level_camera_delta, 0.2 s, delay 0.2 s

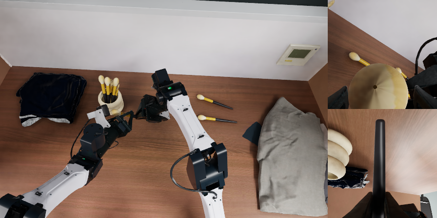R -81 747 368, -65 76 -1, 14 11 -98, 12. L -131 718 356, 43 27 86, 69 -71 -12, 63. Camera 903, 2 88 47, 100 -2 0

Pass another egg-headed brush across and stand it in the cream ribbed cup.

R500500500500500500488 L502501503499500499501
